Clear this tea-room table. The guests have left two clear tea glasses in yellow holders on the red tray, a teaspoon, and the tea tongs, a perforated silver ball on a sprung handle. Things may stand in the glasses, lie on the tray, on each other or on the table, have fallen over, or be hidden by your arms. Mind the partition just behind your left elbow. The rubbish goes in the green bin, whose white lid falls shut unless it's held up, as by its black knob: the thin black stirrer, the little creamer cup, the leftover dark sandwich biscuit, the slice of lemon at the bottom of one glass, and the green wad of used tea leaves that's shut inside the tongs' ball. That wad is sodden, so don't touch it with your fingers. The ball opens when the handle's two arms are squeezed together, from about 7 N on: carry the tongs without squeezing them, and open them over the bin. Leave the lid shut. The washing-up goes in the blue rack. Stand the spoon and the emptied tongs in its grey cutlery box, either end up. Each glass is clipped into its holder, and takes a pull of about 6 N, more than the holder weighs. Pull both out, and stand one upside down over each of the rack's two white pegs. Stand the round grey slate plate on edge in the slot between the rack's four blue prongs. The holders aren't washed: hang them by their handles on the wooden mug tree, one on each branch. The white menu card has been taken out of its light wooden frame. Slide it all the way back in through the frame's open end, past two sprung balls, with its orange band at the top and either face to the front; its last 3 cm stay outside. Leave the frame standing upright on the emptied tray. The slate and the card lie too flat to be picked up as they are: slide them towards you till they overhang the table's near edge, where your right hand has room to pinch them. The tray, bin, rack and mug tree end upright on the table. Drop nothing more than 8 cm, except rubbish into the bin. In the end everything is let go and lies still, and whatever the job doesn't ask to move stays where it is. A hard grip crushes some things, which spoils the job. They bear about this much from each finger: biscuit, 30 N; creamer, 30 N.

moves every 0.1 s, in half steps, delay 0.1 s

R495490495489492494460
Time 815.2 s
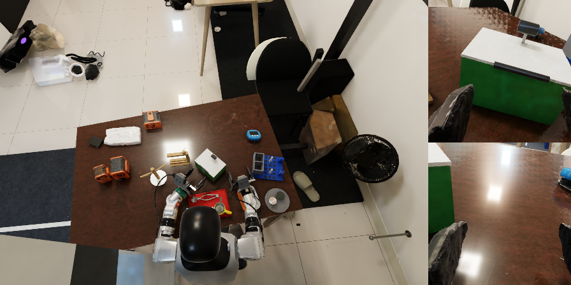C563 R529774355472506596596492528077e541752270 L482765347564506576576484437078e447755267

R490482490476482487460
R484470489469476482465
R479466490468476484484
R480468486466476484494
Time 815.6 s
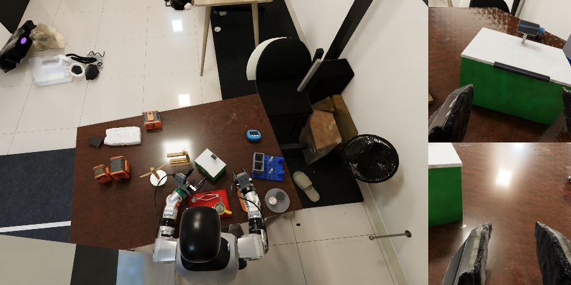C563 R527771353463524590591488540031e545751268 L482765347564506576576484437078e447755267

R483470483464476483500
R485470483464476483500
R485470483466476484500
R487474483464476483500
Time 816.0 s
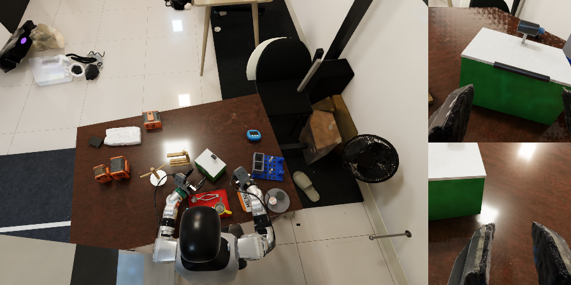C563 R525765350454545577582488556030e552747272 L482765347564506576576484437078e447755267

R489474482464478483500
R489474482464478483500
R491474480464478483500
R491476480464478483500
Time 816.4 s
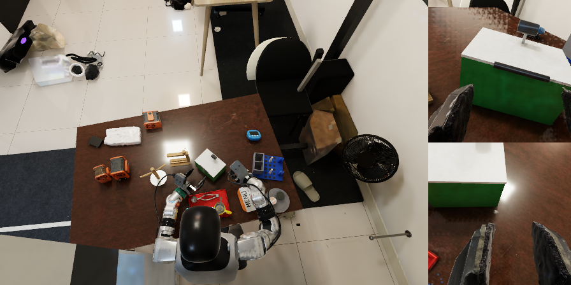C563 R522760348450564559572492569030e556739283 L482765347564506576576484437078e447755267

R493476481464480483500
R495478481462480483500
R497478481462482483500
R497478481464480483500
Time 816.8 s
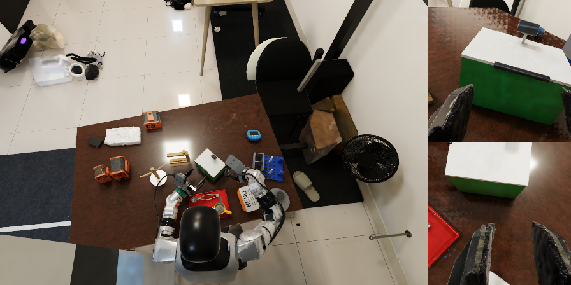C563 R520755345451579537559500580030e558728293 L482765347564506576576484437078e447755267

R497480481466480486500
R500480480469480490500
R498480479471478493500
R498480479476476498500
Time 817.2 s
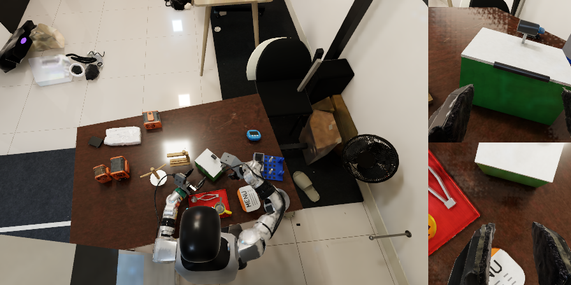C563 R518751341454588513547512587030e557718300 L482765347564506576576484437078e447755267

R498478479482474501500
R500480478484474507500
R498478477488472510500
R498478477493472515500
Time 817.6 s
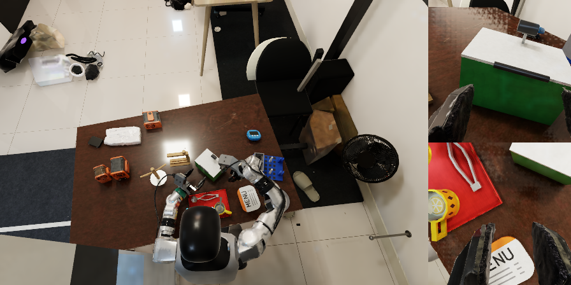C563 R518750335452588494531524592030e557713301 L482765347564506576576484437078e447755267

R498478477496470520500e518476489
R498480475500470524500e523480484
R497484471499470528500
R494488468500468533500
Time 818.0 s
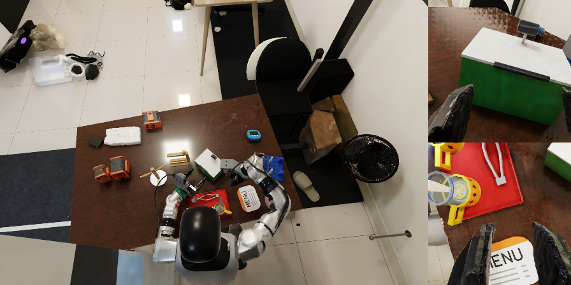C563 R518749329446582480510530595030e560712299 L482765347564506576576484437078e447755267

R496486469502468535500
R496480487506480525500
R499478494508484524500e512488490
R501480492506486523500e512484492
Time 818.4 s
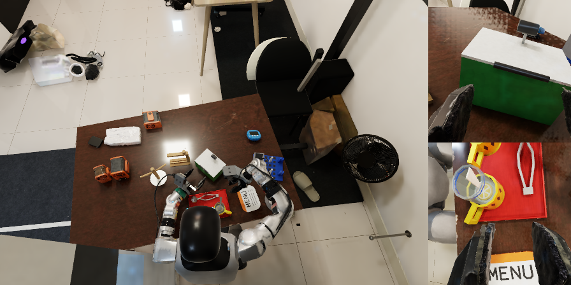C563 R517750323440574469491532594030e563713296 L482765347564506576576484437078e447755267

R500484488504484523500
R497486495505490517500
R500486498503492515500
R503488496503492515500
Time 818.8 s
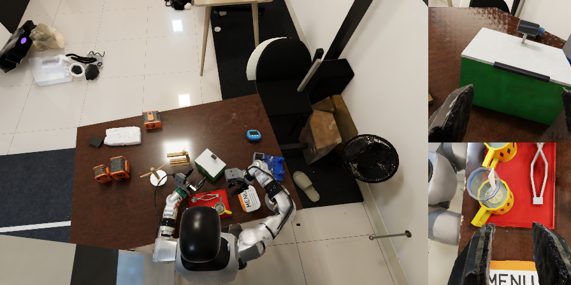C563 R517750319436567462477530593030e564713295 L482765347564506576576484437078e447755267

R503488496503492517500
R499486496505490517500e502490498
R498482500505492517500e502486500
R500486502504496511500
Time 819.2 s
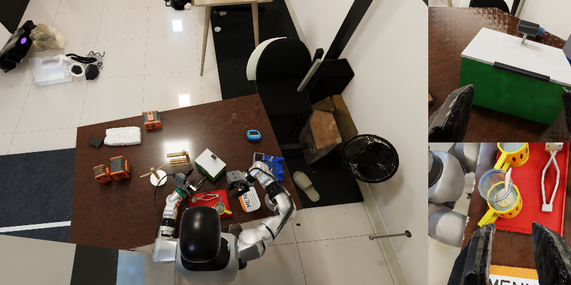C563 R518750317435562457467529590030e564713294 L482765347564506576576484437078e447755267

R501488508503502507500
R501486514505504505500
R501486516506504503500
R499486516506504503500
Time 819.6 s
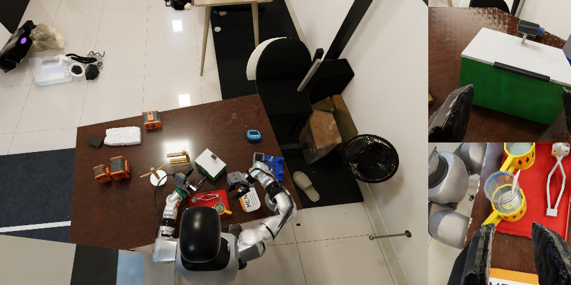C563 R518750316434561455466529589030e564712294 L482765347564506576576484437078e447755267

R499486514506504503500
R500488510504504503500
R499490508
R499494506
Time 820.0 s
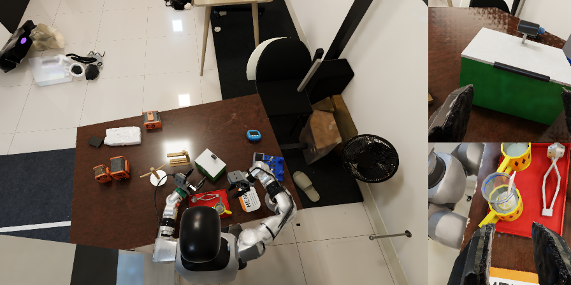C563 R518749317433561457467527590030e564712294 L482765347564506576576484437078e447755267

R499498504
hold
hold
hold
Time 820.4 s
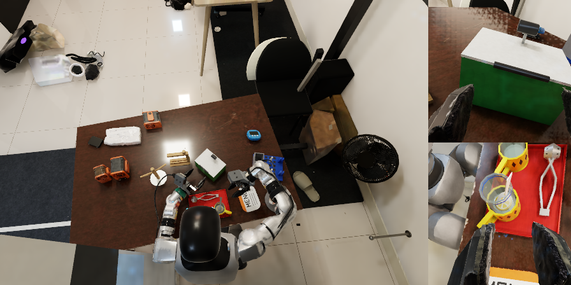C563 R518748318433561458467527591030e565711293 L482765347564506576576484437078e447755267

hold
R486494485502514502494
R475488471503526505494
R472490466493530507500
R470494476484528511500
R477500492477528512500
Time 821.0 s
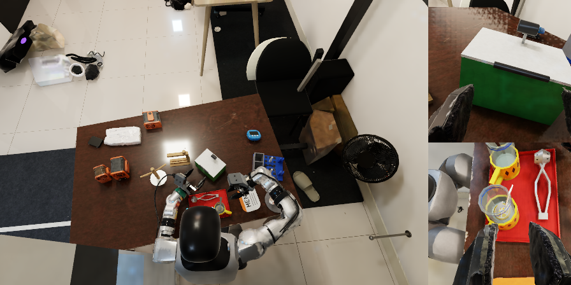C563 R514747315425558470483527595025e569710289 L482765347564506576576484437078e447755267

R488504500474528511500
R476514496480518509500
R465522490489508504500
R460528485
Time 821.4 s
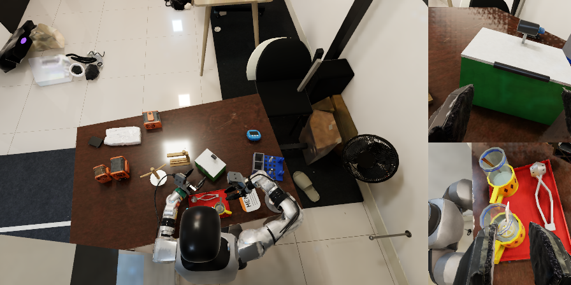C563 R510748315418551474494536593025e569712289 L482765347564506576576484437078e447755267

R459530478498500502500
R469526480
R479520484
R490512488
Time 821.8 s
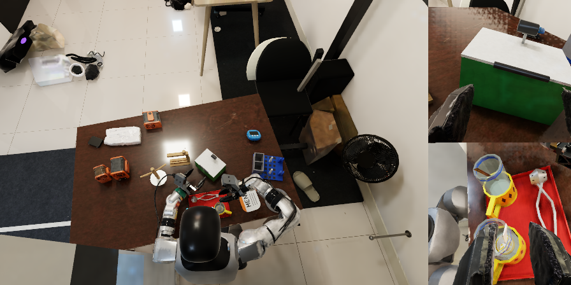C563 R505752313417551475494536593025e568714290 L482765347564506576576484437078e447755267

R494510489
R498508489496498499475
R498508489496498499475
R500506490496498499488
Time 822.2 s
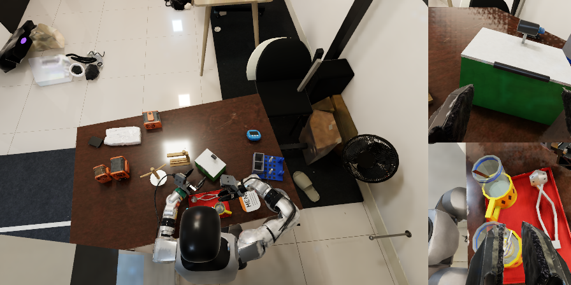C563 R504752313417550475494536593003e567715290 L482765347564506576576484437078e447755267

R499506492
R499504494
R499504496
R508472499504512501498
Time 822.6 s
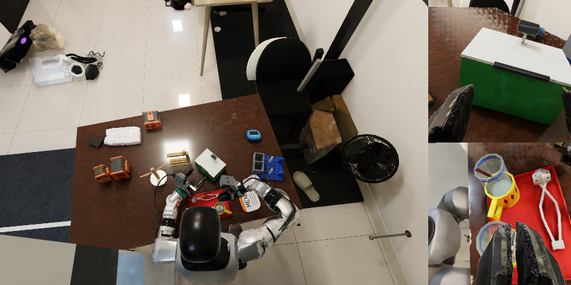C563 R504753312418550474494537593002e568713288 L482765347564506576576484437078e447755267

R519440506508526501498
R520420504509536504498
R511422498511540506498
R508430491513542506498
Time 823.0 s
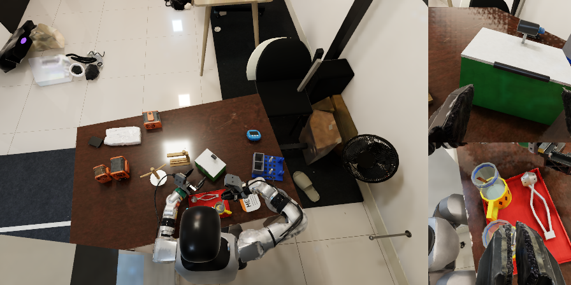C563 R508744313415552493513533594002e572705281 L482765347564506576576484437078e447755267

R506432491515542507499
R499450496511526506499
R492470501505510507499
R493488503
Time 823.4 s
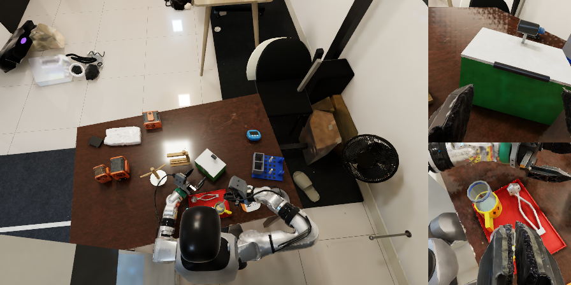C563 R509736311414550511528528592001e574696273 L482765347564506576576484437078e447755267

R501496506
R503496505
R503496505
R501498504
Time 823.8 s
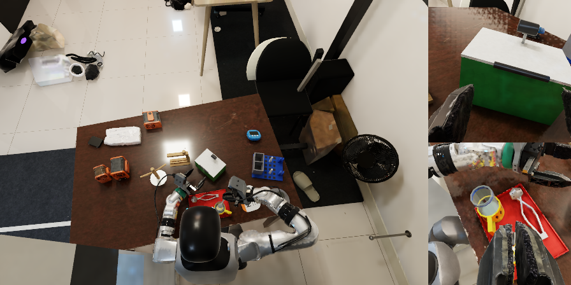C563 R509735311414550511528528592001e574696273 L482765347564506576576484437078e447755267

hold
hold
hold
R520494522502506490499 L520480504499494504472
R541488544501510482499 L537460507500488510472
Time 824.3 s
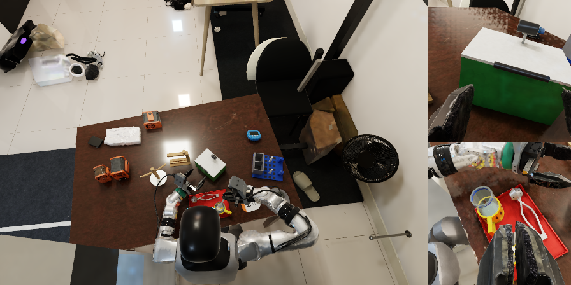C563 R509735311414550511528527592001e574696273 L483765348563506577577484438068e448755267

R558484559501514474499 L551444509499484514482
R545492545497512481499 L538462505498488512500
R549494543498512479499 L526474511496496513500
R554492550500512476499 L523486518491502517500
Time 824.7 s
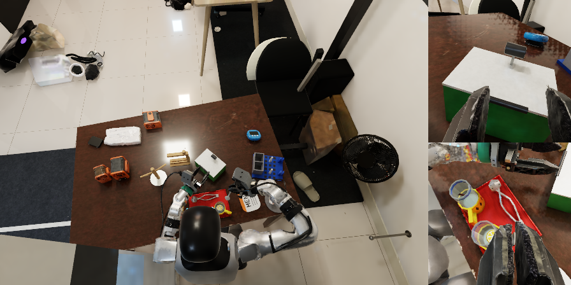C563 R516732319421559516537524590001e573695275 L490757349558510581582489443050e451755269

R564486562501516472499 L526486525488506520500
R551494546500514478499 L516496515489504514500
R552496548500516478499 L509504518487508518500
R555494555503516474499 L508506526484510521500
